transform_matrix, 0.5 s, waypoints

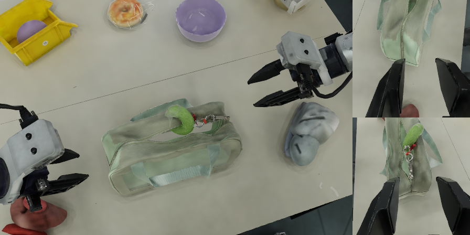R 316 -145 230, 13 81 -57, 99 -16 -1, 40. L 274 166 231, 13 -69 -71, -98 -20 1, 32. Camera 99 62 695, 41 -12 -90, -29 -96 0
right matrix: 0.101 0.987 0.126 0.316 0.565 -0.161 0.809 -0.145 0.819 -0.011 -0.574 0.230; gripper: 0.040
left matrix: 0.146 -0.981 0.130 0.274 -0.693 -0.196 -0.694 0.166 0.706 0.011 -0.708 0.231; gripper: 0.032

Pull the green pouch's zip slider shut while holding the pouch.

done
